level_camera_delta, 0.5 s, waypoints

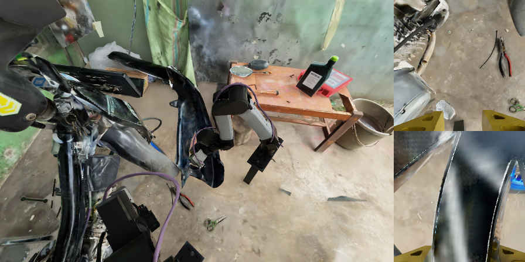R -11 881 473, -63 77 7, -65 -58 49, 35. L -172 558 101, -31 85 42, 79 -1 61, 24. Camera 1151, 0 81 58, 100 0 0

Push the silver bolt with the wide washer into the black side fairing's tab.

R529519494501496490465 L507561522490498494499
